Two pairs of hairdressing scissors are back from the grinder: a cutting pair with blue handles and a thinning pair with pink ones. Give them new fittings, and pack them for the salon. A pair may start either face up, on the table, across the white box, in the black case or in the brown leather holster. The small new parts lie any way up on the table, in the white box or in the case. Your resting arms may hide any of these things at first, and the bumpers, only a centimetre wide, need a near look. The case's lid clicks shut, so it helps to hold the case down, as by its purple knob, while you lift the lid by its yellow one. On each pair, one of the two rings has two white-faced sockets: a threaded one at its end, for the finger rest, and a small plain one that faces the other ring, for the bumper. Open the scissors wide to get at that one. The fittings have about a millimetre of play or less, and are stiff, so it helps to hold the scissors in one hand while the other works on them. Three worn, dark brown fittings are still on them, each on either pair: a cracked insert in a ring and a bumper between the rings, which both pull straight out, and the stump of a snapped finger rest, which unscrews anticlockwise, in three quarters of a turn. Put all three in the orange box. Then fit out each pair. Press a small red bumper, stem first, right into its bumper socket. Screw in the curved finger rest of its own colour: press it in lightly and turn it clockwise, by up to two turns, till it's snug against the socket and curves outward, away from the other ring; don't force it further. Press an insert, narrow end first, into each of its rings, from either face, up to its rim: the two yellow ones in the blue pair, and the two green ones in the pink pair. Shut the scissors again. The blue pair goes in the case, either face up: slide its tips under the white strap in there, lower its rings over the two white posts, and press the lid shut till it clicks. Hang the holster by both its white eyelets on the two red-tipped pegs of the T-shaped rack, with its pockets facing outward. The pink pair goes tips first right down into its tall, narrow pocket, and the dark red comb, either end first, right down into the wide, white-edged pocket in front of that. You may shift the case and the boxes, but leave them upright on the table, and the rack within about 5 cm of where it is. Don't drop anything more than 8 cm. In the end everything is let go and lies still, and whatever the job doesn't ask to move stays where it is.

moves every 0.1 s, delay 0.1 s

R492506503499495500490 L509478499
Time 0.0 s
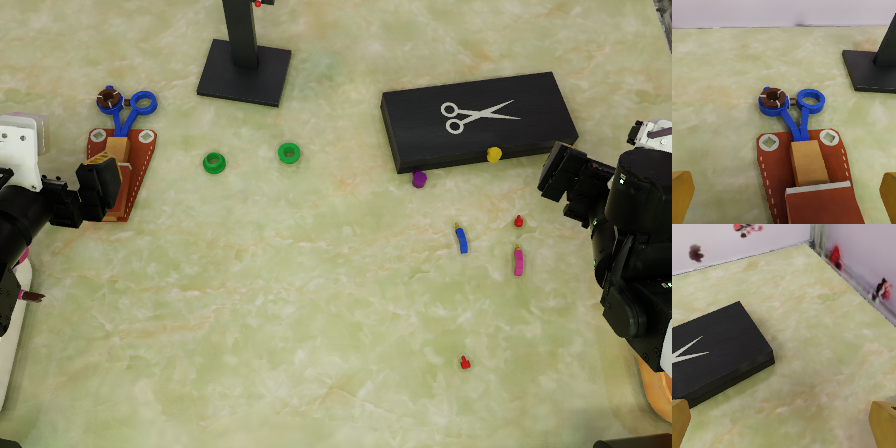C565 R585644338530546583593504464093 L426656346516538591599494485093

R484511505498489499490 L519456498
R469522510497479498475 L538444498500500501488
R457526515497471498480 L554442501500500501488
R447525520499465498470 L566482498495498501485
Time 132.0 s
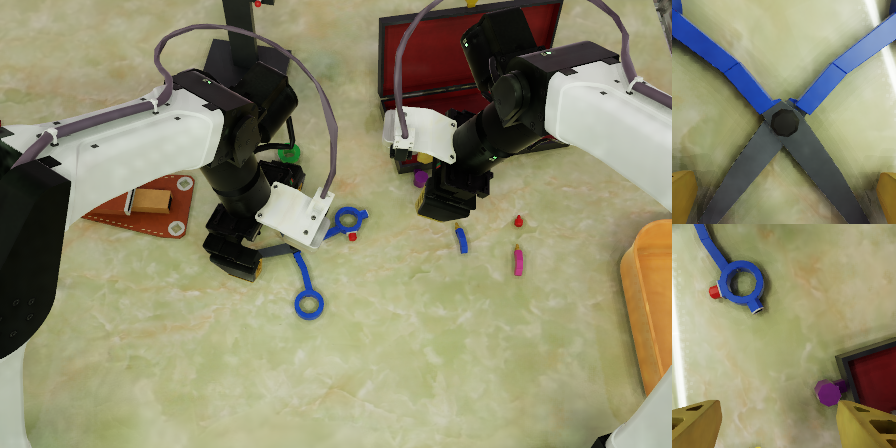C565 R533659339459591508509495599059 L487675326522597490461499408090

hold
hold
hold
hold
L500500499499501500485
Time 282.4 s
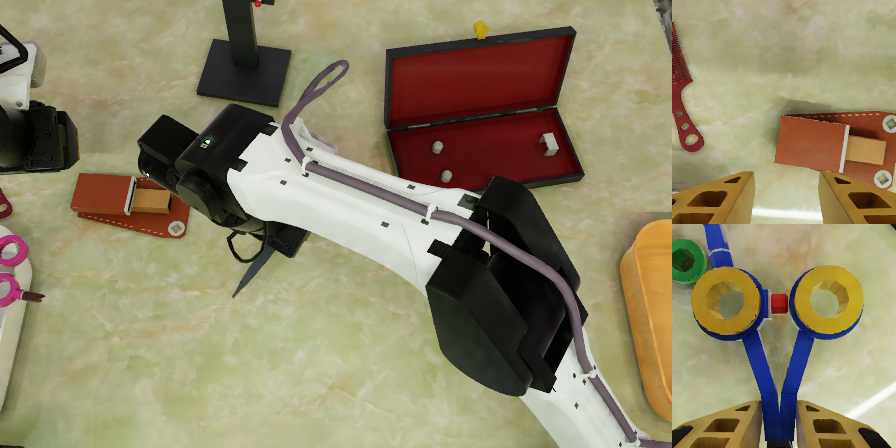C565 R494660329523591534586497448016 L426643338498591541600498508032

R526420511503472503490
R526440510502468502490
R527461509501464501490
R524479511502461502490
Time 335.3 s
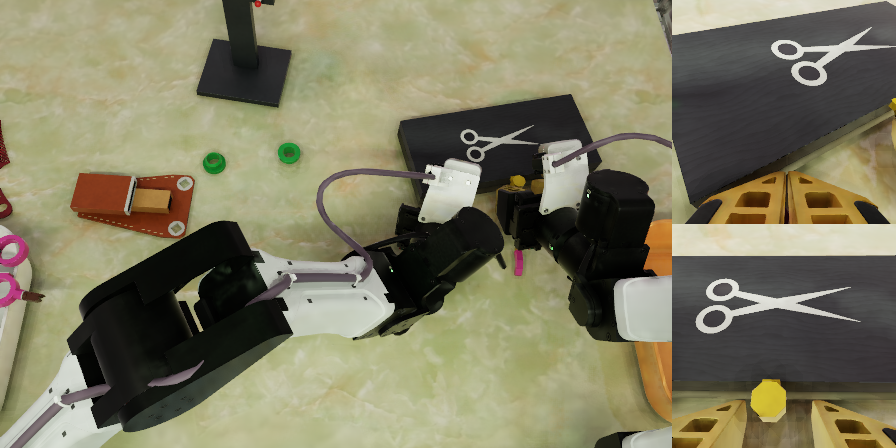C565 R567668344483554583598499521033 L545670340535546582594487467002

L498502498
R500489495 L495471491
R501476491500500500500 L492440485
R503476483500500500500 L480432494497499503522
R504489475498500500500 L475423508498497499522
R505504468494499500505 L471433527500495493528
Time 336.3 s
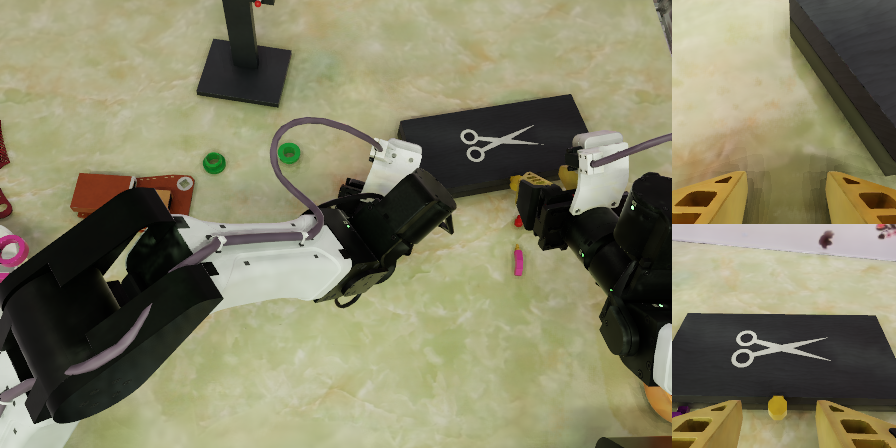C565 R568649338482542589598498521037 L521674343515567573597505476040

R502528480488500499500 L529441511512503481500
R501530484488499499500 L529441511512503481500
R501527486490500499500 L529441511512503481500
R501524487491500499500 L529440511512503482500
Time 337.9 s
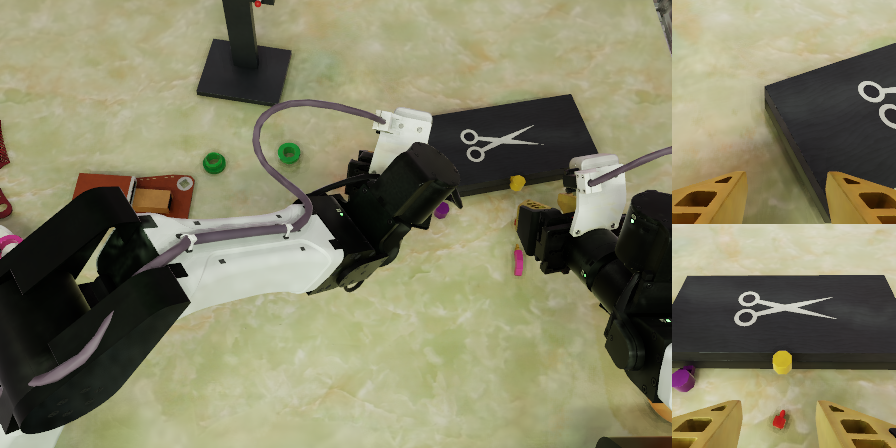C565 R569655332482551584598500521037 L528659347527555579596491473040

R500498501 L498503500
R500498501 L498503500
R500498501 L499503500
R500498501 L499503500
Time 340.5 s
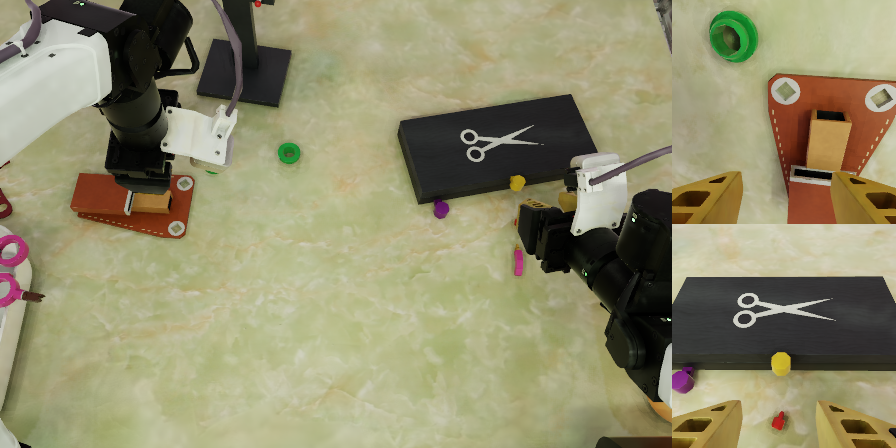C565 R569655332482551584598500521037 L451660344491599511496511401044

L491511477487501503500
L491511477487500502500
L492510479488499502500
L493507482490499502500
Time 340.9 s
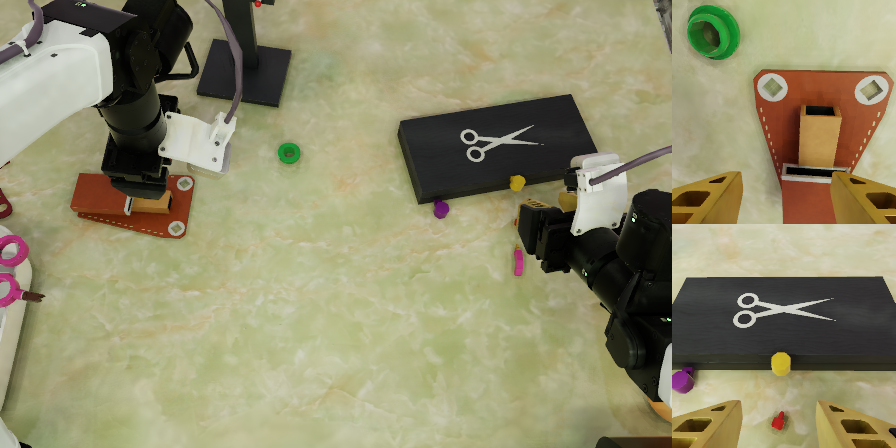C565 R569655332482551584598500521038 L449661341489599506494505400044

L496504486493499501500
L499502490495499500500
L500501495
L501501497
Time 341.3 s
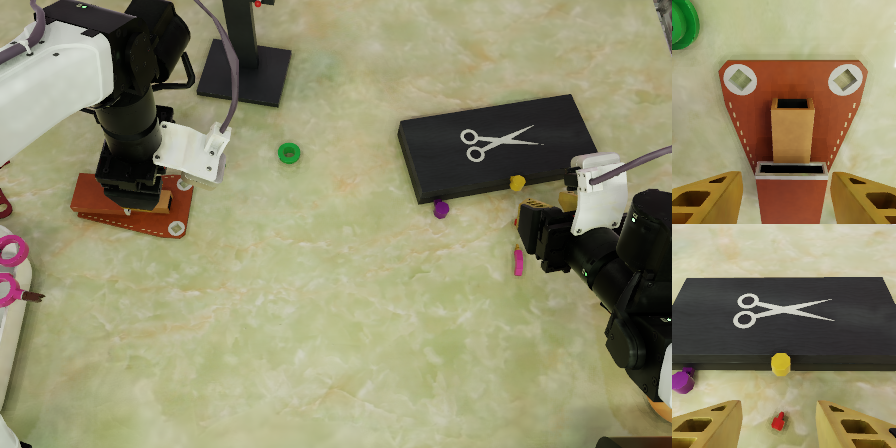C565 R569655332482551584598500521038 L448662338487599500494499400044

hold
L502500500
L502500501
hold
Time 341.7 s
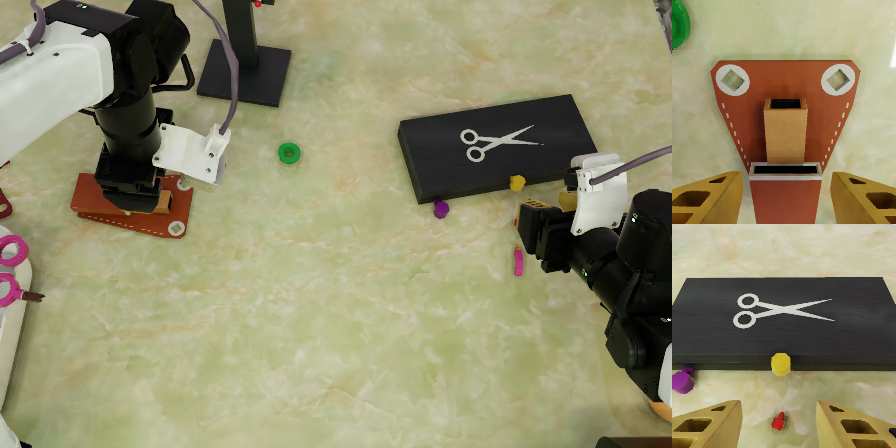C565 R569655332482551584598500521038 L448662338488599499494498400044

hold
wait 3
L499509501
L499516501
L499522501
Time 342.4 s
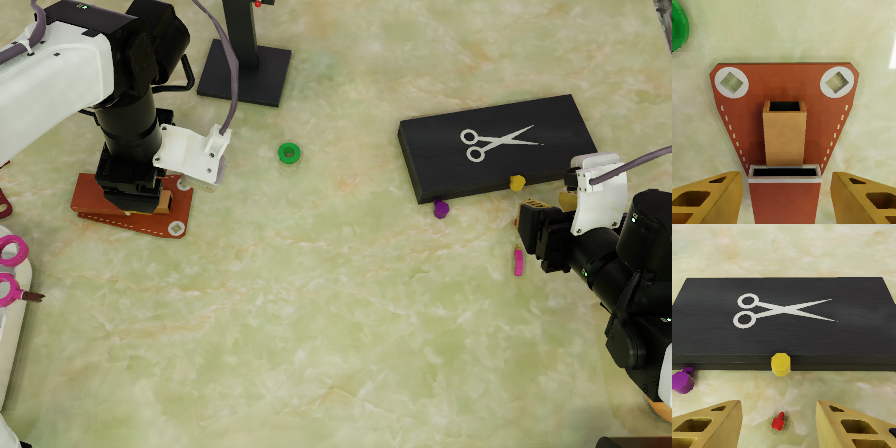C565 R569655332482551584598500521038 L448663338488599498495498400044

L499520501
L500518502
L500516504503500500500
L500516503
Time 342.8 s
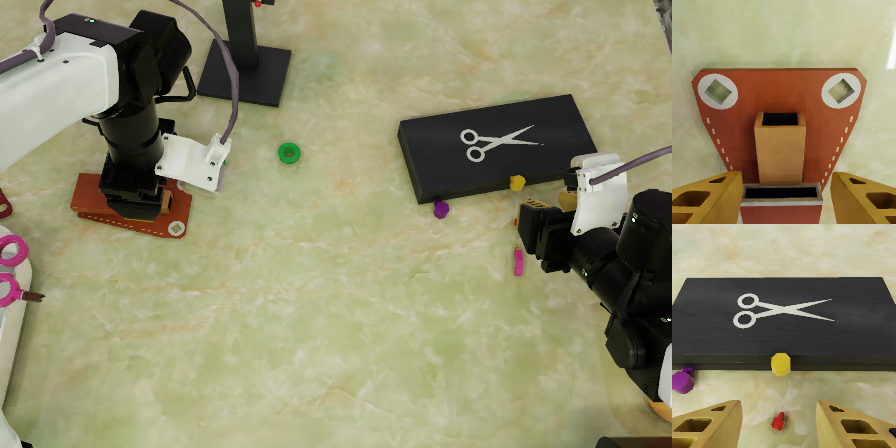C565 R569655332482551584598500521038 L447668337488599497495497400044

L499516502
L499515503
L499514503
L499514503
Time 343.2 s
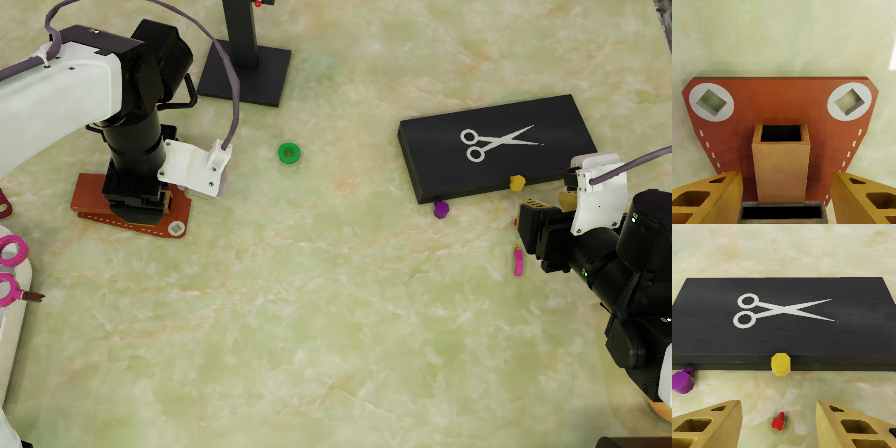C565 R569655332482551584598500521038 L447670337488599498495497400044

L499513502
L499510501
L499508501
L499507501
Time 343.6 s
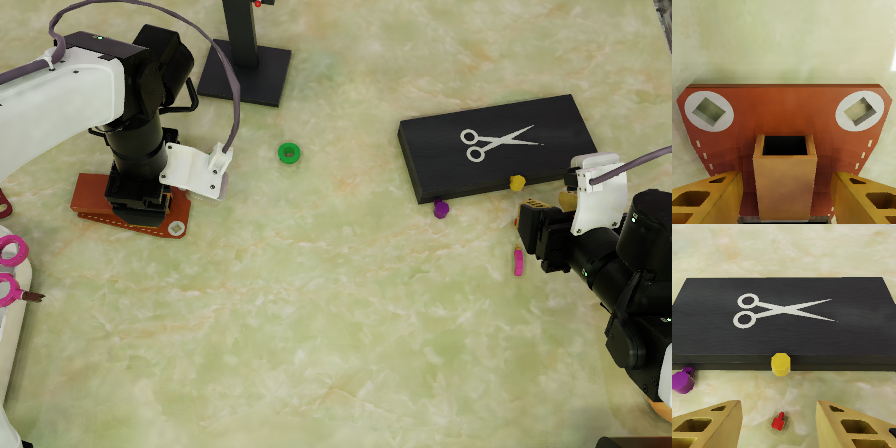C565 R569655332482551584598500521038 L447672338488599498495497400044

L499506501
L499506500
L499505500
L499502501
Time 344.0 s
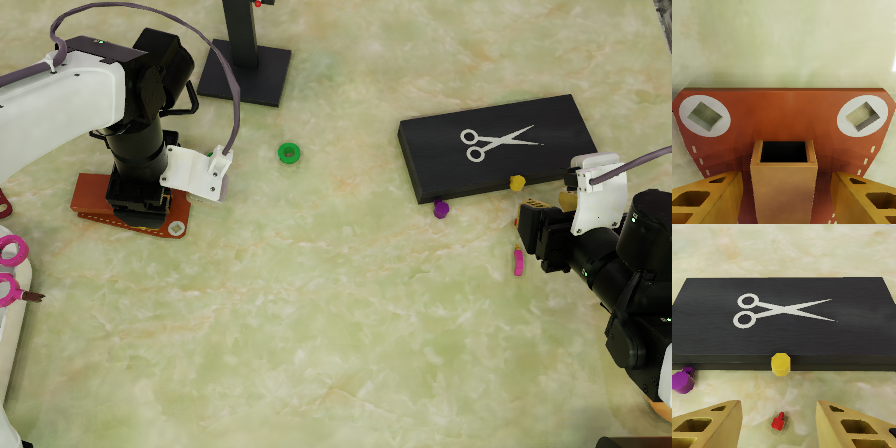C565 R569655332482551584598500521038 L447674337488599498495498400045

L499500502
hold
hold
hold
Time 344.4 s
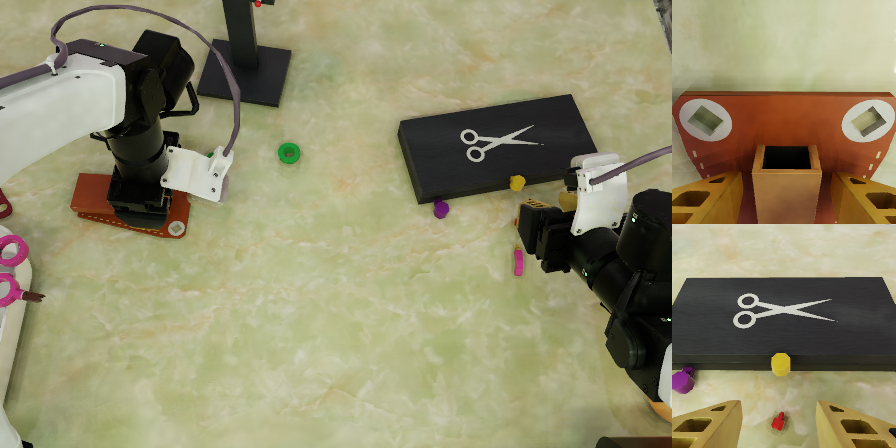C565 R569655332482551584598500521038 L447674338489599499495499400045

hold
L499499500500500500460
L499500500500500500460
L499500499500500500476
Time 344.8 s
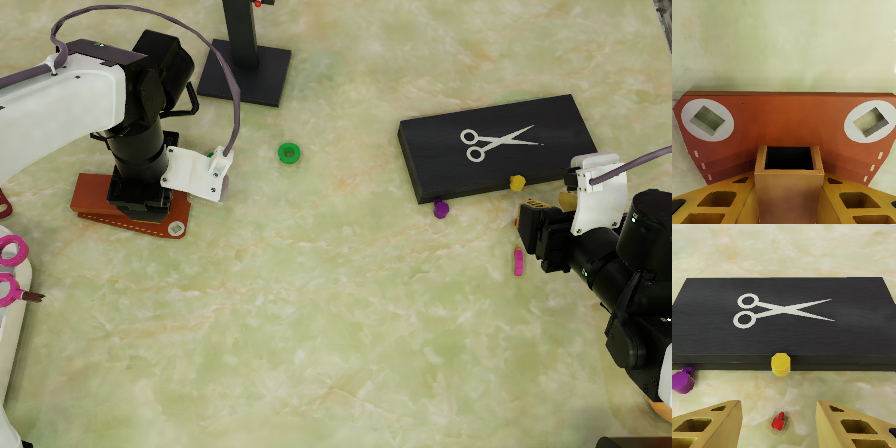C565 R569655332482551584598500521038 L447674338489599499495499400026

L500499499500501500476
L500499499500501500476
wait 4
L500482499
L500464500
L500451500
L501439502
L502433504504497497490
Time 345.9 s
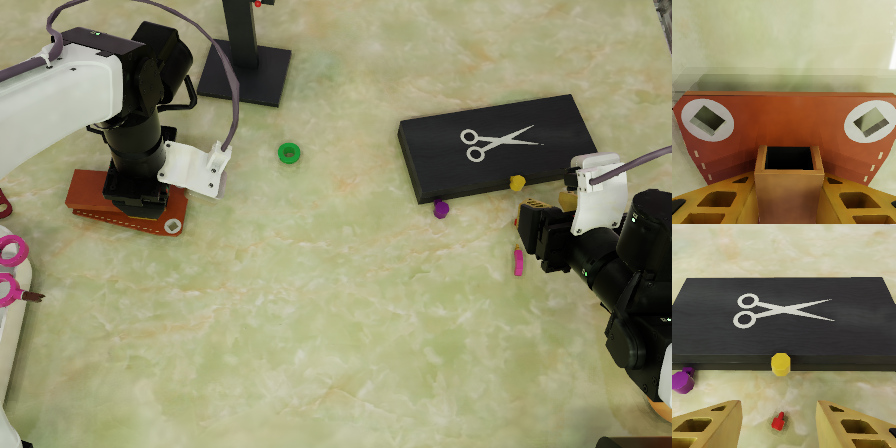C565 R569655332482551584598500521038 L447669338488599498495497400026

L503432502504495495490
L505431503506490492490
L508430504507486488490
L514437509511480482490
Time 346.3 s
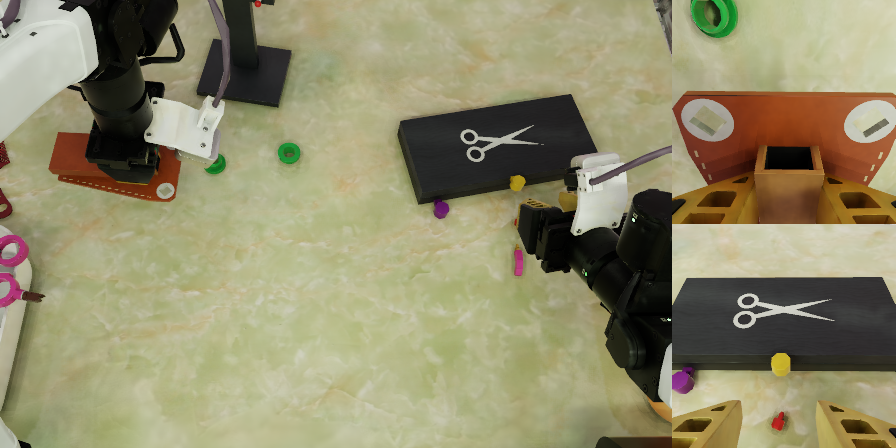C565 R569655332482551584598500521038 L448653342491600504498503400026

L518445513514475478490
L523458518518469472490
L528466527523465468490
L529474533525466468490
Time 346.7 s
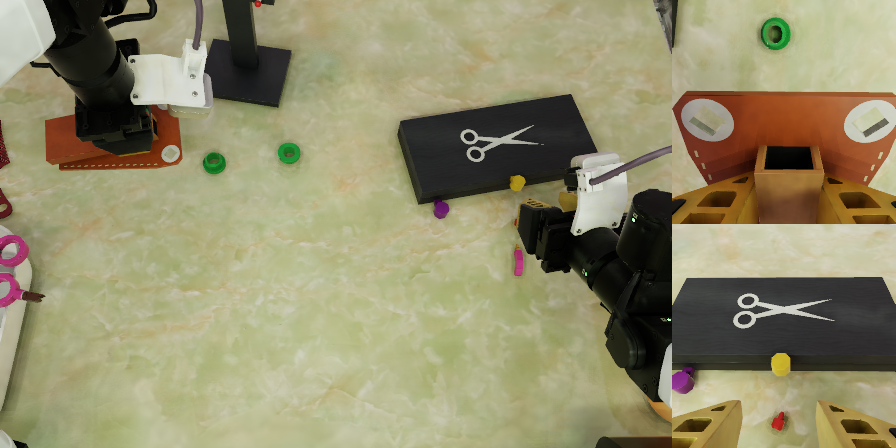C565 R569655332482551584598500521038 L450641344505599514522513403026

L529477538526467468490
L529476543527469469490
L529474544527471470490
L530468546529472470490
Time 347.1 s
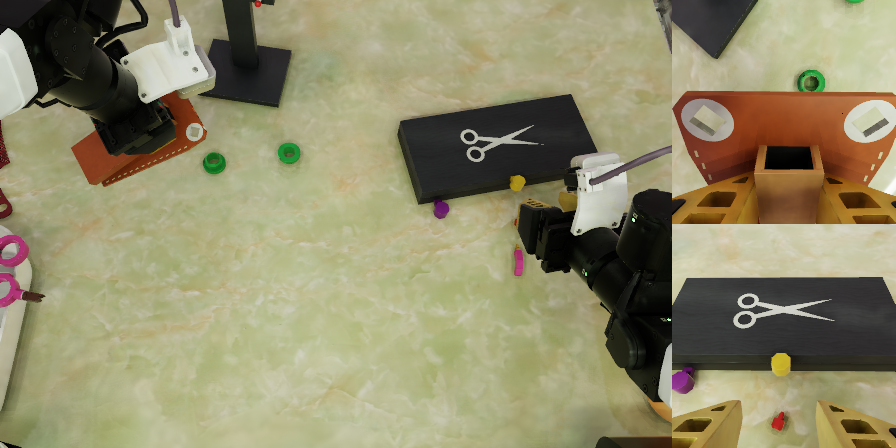C565 R569655332482551584598500521038 L455644349517593534555519418026

L530464547530472470490
L532462546531472469490
L530461546532472470490
L527460547533471471490
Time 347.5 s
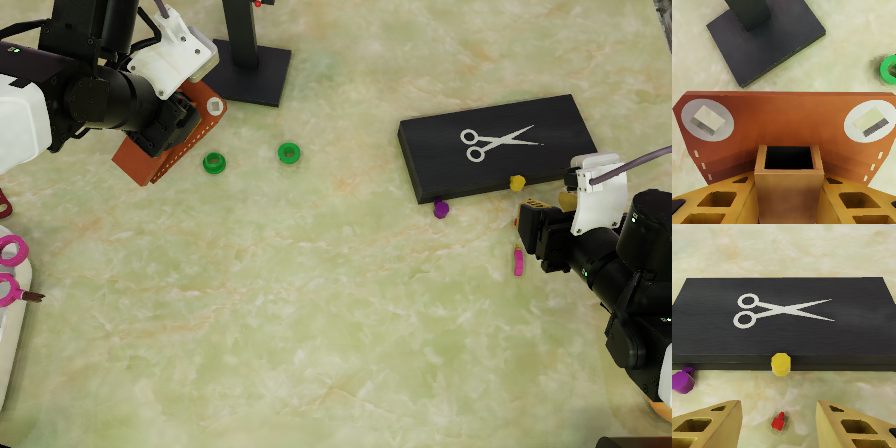C565 R569655332482551584598500521038 L461647356523580556580517442026

L524459546533471471490
L522461545533473473490
L520468543531475474490
L517477538527478477490
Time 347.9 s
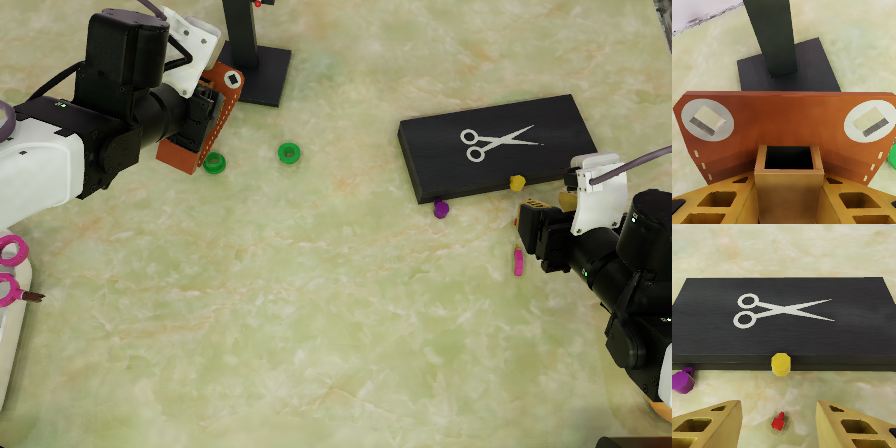C565 R569655332482551584598500521038 L466646364519563576594511467026

L514485533523481479490
L511479526519487484490
L510472522517491487490
L509471517514495490490
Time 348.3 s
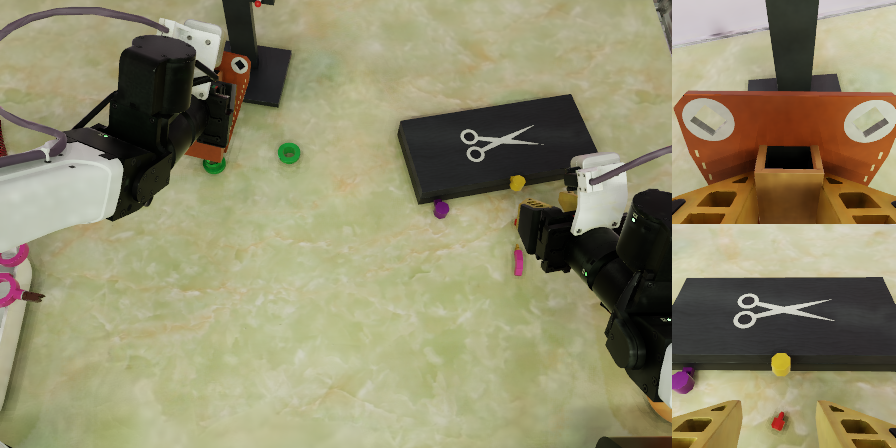C565 R569655332482551584598500521038 L467650369514554583598505481026

L509472514513497491490
L510475512511498492490
L510477511510498493490
L509479510509499494490
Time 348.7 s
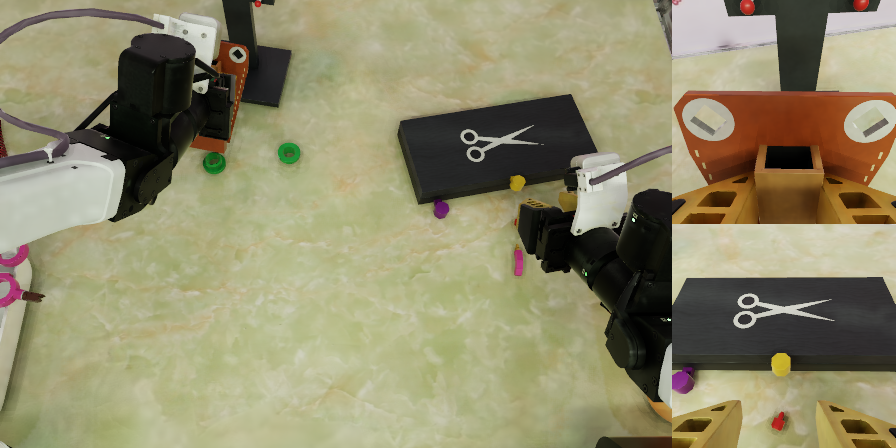C565 R569655332482551584598500521038 L467648370514550586598503483026

L507482509508499496490
L504485508506500497490
L502488506505500498490
L502491505503500499490
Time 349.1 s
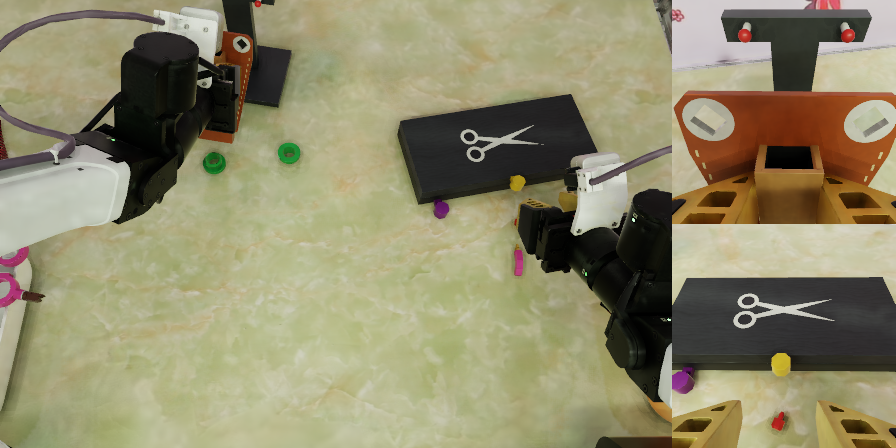C565 R569655332482551584598500521038 L469644371514544589599500484026

L501494503
L501496502
L501498501
hold
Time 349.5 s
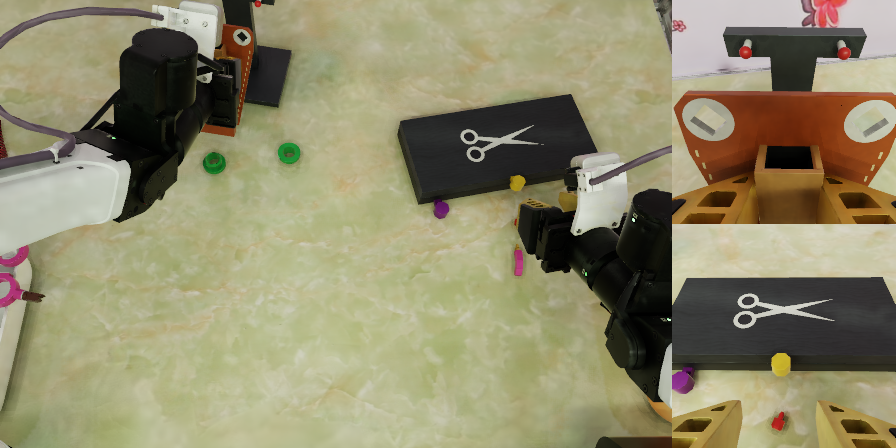C565 R569655332482551584598500521038 L469643372515542589599500484026

hold
hold
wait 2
L501501503505500499490
L503500507510501498490
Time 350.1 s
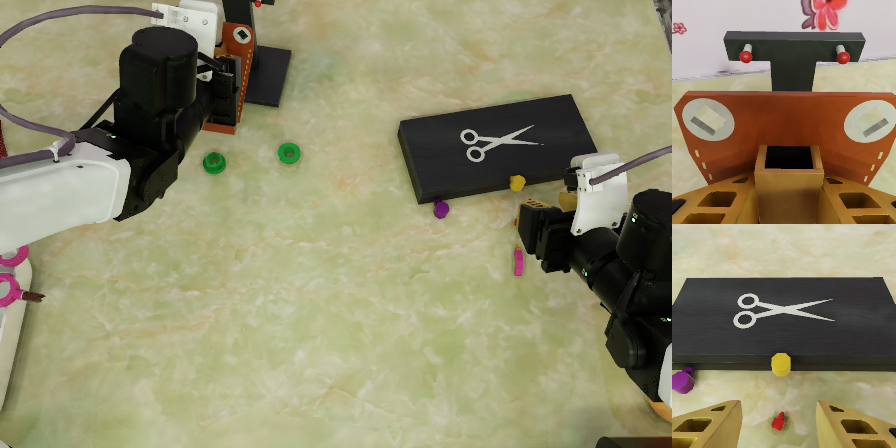C565 R569655332482551584598500521038 L469643373515542590599499484026

L503499511515500498490
L503500510517501498490
L502501509518501498490
L502498510520501498490
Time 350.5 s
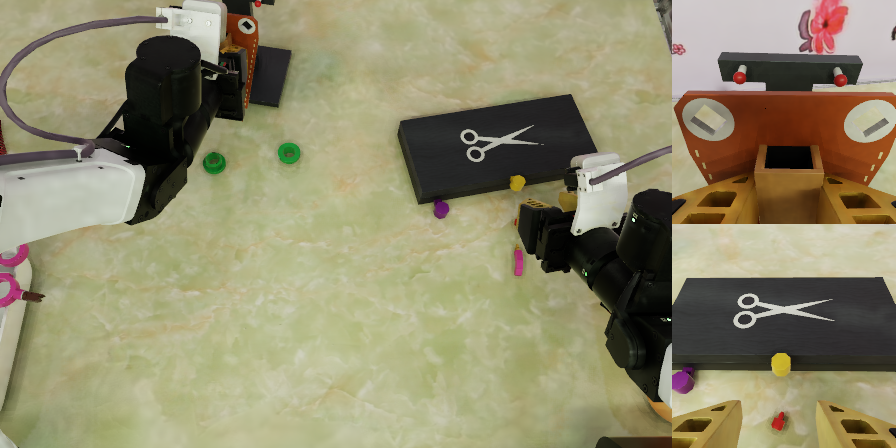C565 R569655332482551584598500521038 L471643377516530594599498484026

L502496511517500499490
L501494511515500499490
L500493511510500500490
L500491513508500500490
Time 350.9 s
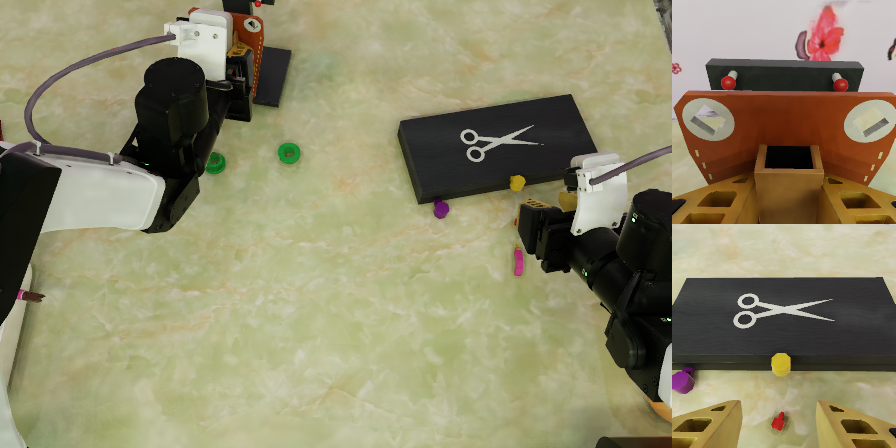C565 R569655332482551584598500521038 L472646381516518597599499484026

L500490513506500500490
L499492511505500501490
L498499508503500501490
L498504507
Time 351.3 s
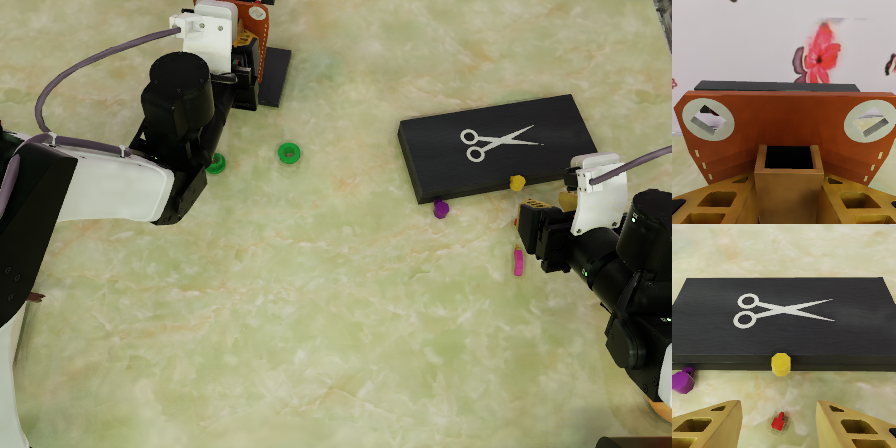C565 R569655332482551584598500521038 L474644384517513598599498483026

L498505507
L497504507
L497500505
L496498503
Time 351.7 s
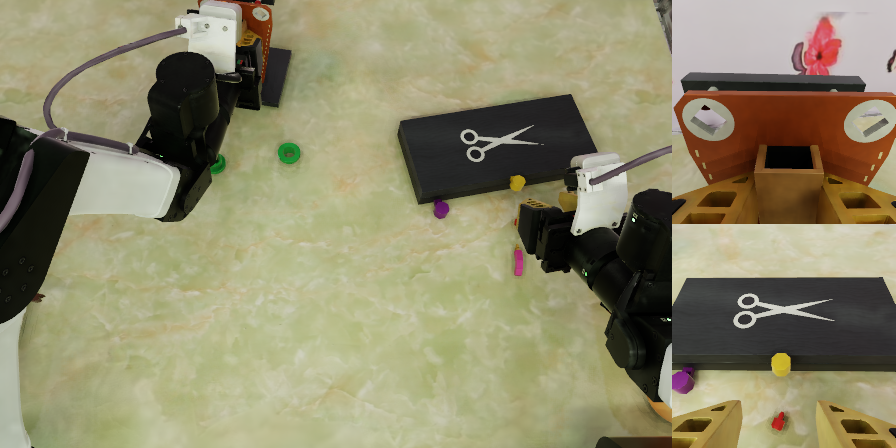C565 R569655332482551584598500521038 L474646386517513598599498483026

L495498502
L495498502
L495498502
L495498502
L496499502
L497500501
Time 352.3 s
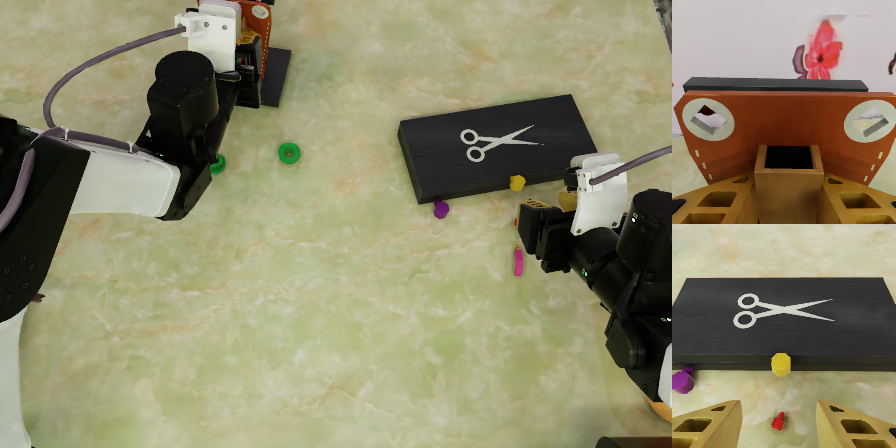C565 R569655332482551584598500521038 L474645386516512598599499484026

hold
hold
L501501499
L501502499
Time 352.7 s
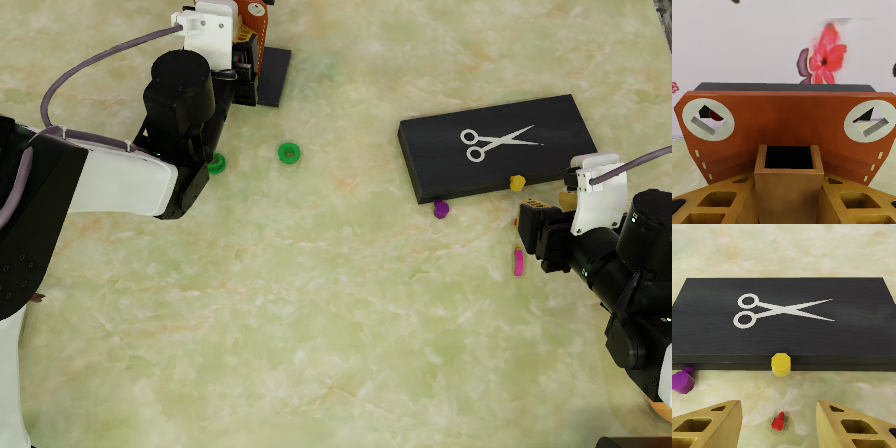C565 R569655332482551584598500521038 L473645387516511598599500484026

L501502499
L501502499
L501502499
L500502499
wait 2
L499503501
L498505503
L497505503
L498503503
L499498502
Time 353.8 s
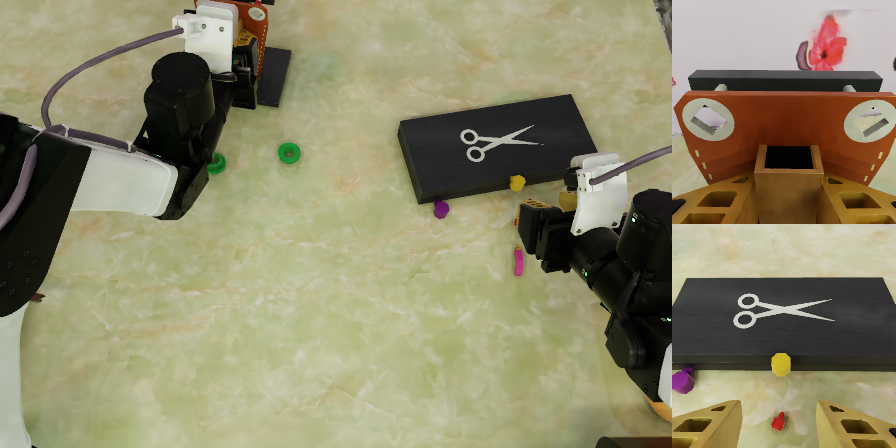C565 R569655332482551584598500521038 L472647387516513598599500484026

L500496502
L500495502
L500495502
L500495502
L500495502
L500496502
L500496501
L500498500
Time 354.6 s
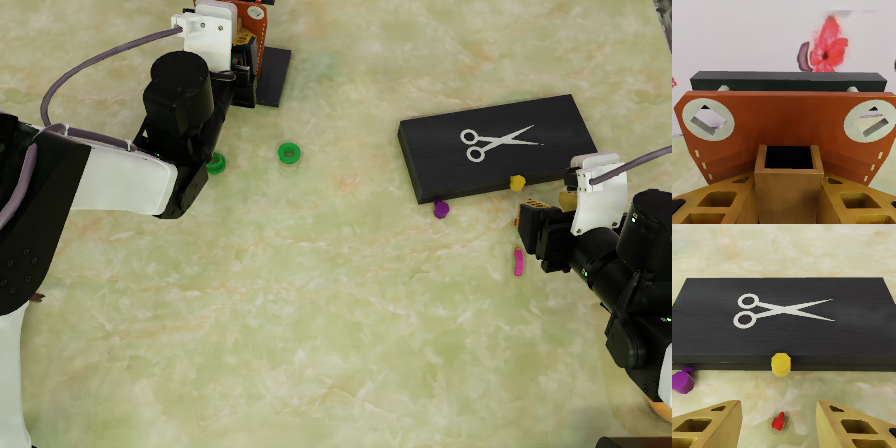C565 R569655332482551584598500521038 L473646387516512598599500484026

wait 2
L500499503
L501499505
L501499508
L501503508
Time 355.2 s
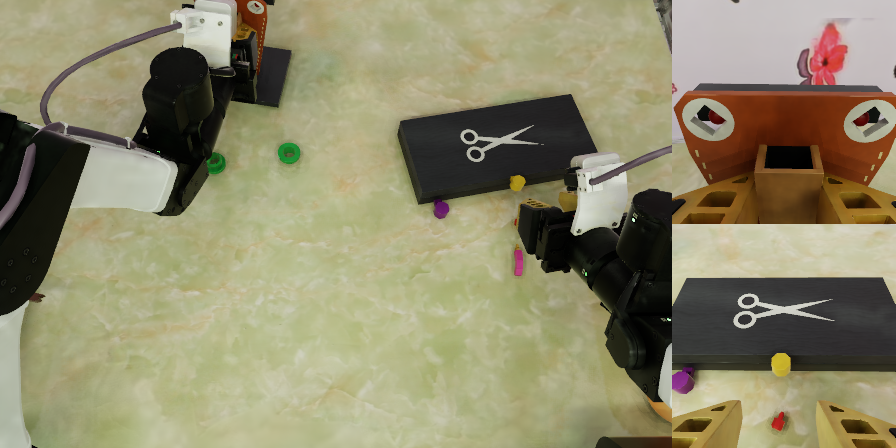C565 R569655332482551584598500521038 L473644389516510598599499484026

L501507506
L501507507497501501490
L501508508497501501490
L501508507497501502490
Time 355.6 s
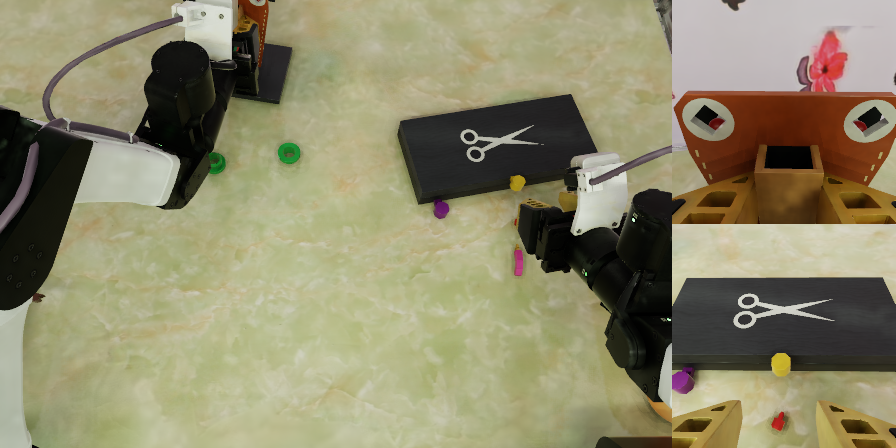C565 R569655332482551584598500521038 L473644390516509598599499484026

L501509505496500502490
L500510502496500502490
L500510501496500502490
L500510501496500502490
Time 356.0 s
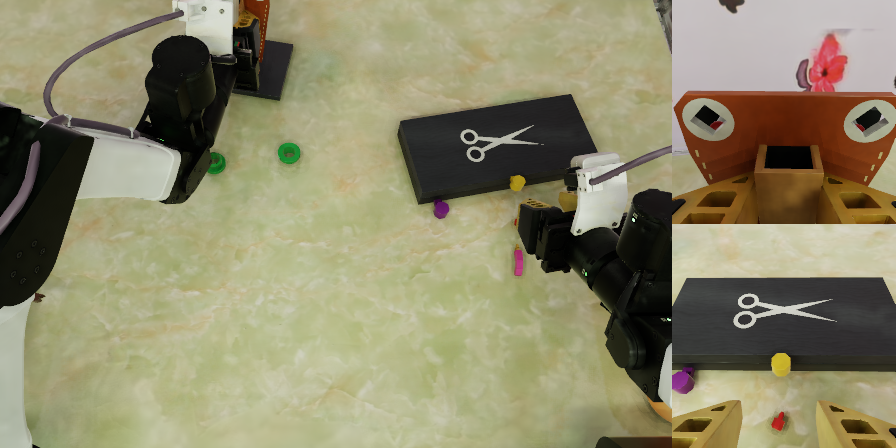C565 R569655332482551584598500521038 L473643392517508598599499483026

L500510501496500502490
L500510501496500502490
L500510500496500502490
L499510499497500501490
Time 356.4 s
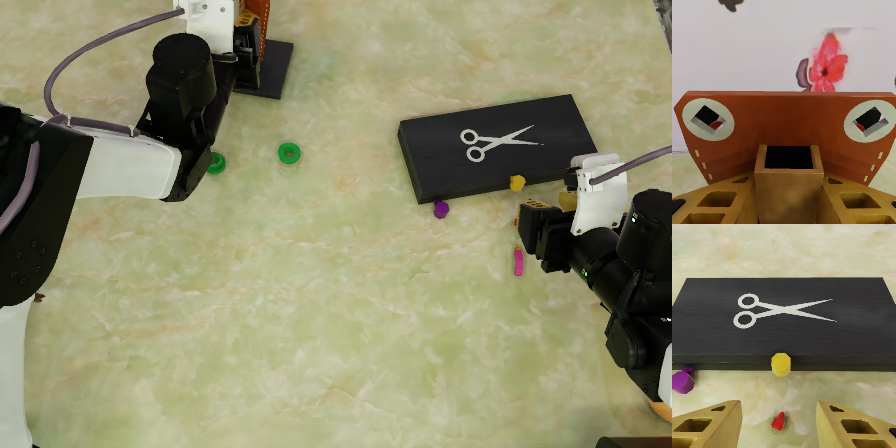C565 R569655332482551584598500521038 L473644392517509598599499483026

L499509499
L499506499
hold
L500495499
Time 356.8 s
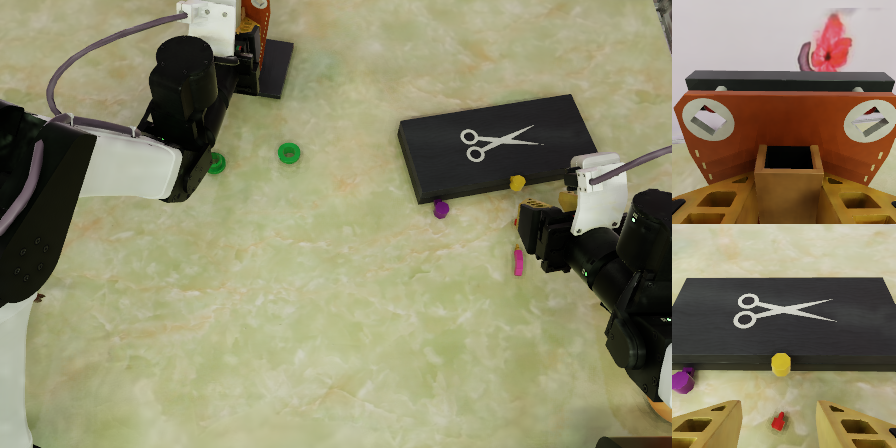C565 R569655332482551584598500521038 L473647392517513598599500483026

L500495499
L500495499
L500495499
L500496499
L500496499
L500496499
L500496499
L500496499
L500493499
L500491498
L500491498
L500491498
L500491498
L500491498
L500491498
L500491499
L500490499
L500492500
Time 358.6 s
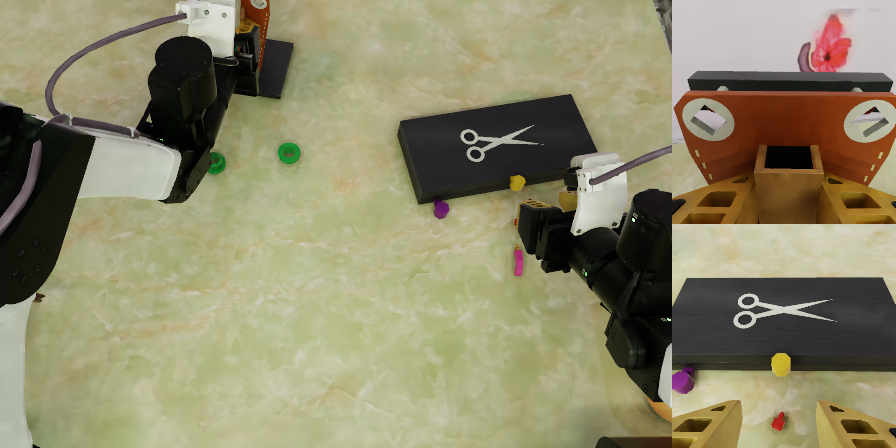C565 R569655332482551584598500521038 L473646392517513598599500483026

L500497500
hold
L501503500
L501503500
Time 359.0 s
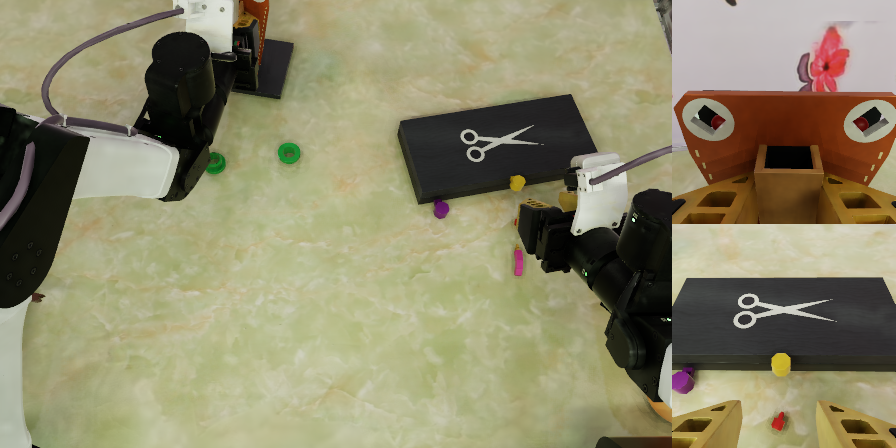C565 R569655332482551584598500521038 L473644392517511598599500483026

L500503500
L500503500
L500503500
L500503500
L500503500
L500503500
L500504500
L501506500
L501508500
L501509500
L501509500
L500509500
L500509500
L500509500
L501509500
L500509500
L500508500
L500506500
L500502500
hold
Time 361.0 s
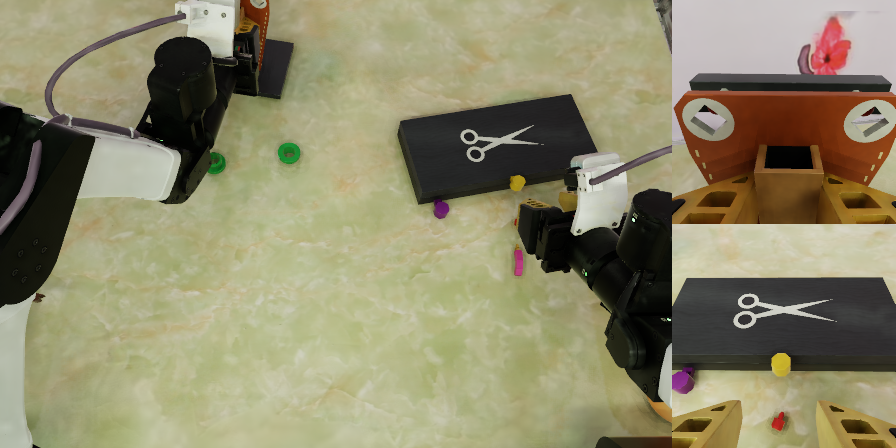C565 R569655332482551584598500521038 L473647392517512598599500483026

hold
hold
hold
hold
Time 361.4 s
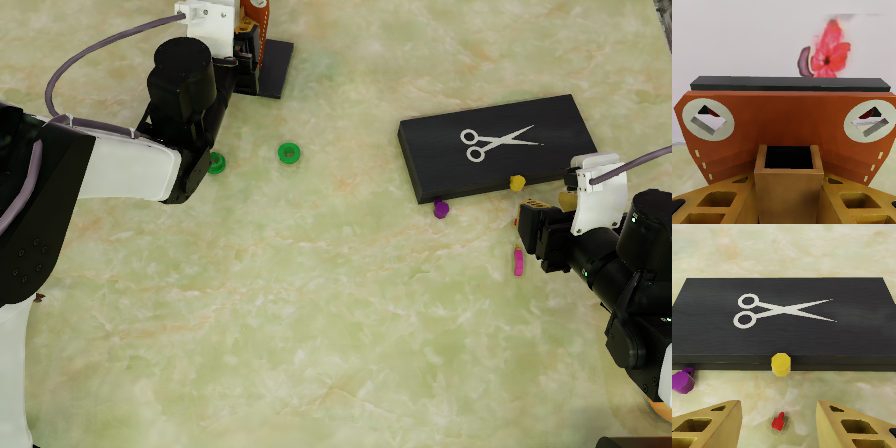C565 R569655332482551584598500521038 L473646392517512598599500483026

hold
L500500503
L501499505
L502499507
L503497509
L503494509
L502492508
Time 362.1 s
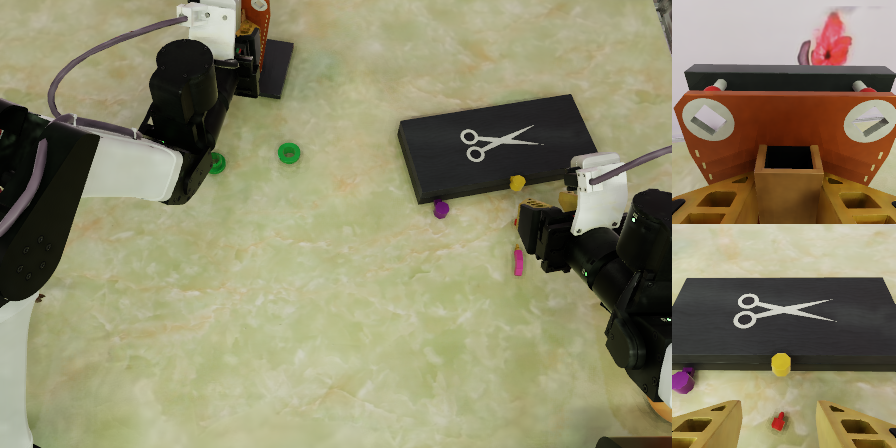C565 R569655332482551584598500521038 L473648392517513598599500483026

L502492507
L502492507
L502492507
L502492507
L501493505
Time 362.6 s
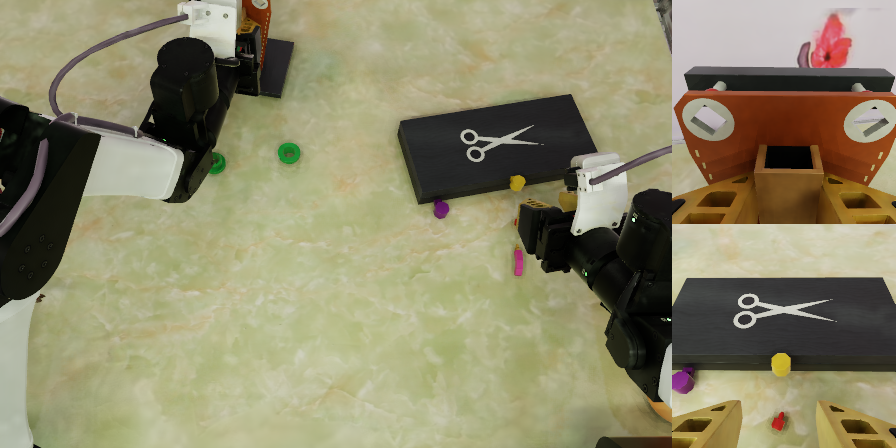C565 R569655332482551584598500521038 L473647393517512598599500483026

L500498503
hold
hold
hold
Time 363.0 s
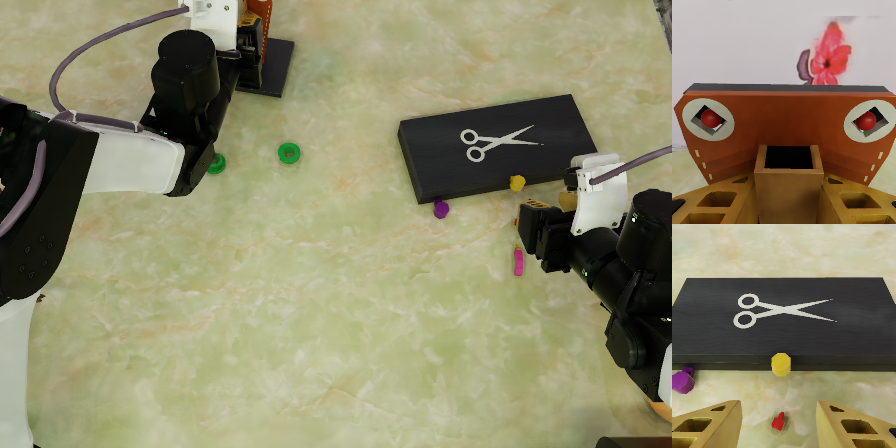C565 R569655332482551584598500521038 L474646394517512598599500483026

hold
L500501502
L500501504
L501501506
L501501507
L501501505
